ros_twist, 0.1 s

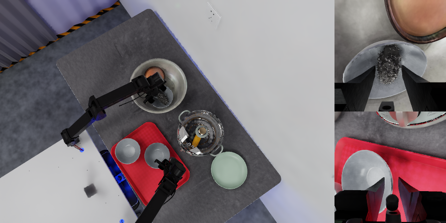R 381 -108 62, 22 45 -87, 30 -88 -38, 25. L 559 226 54, 28 -22 -94, 96 16 24, 49. Camera 394 -107 1300, 11 18 -98, 82 -57 -1

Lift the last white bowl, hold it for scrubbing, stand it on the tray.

right_twist: {linear: {x: -0.002, y: -0.006, z: 0.017}, angular: {x: 0.02, y: -0.02, z: 0.00}}
right_gripper: {position: 0.026}
left_twist: {linear: {x: -0.011, y: 0.012, z: 0.022}, angular: {x: 0.02, y: 0.02, z: -0.03}}
left_gripper: {position: 0.050}
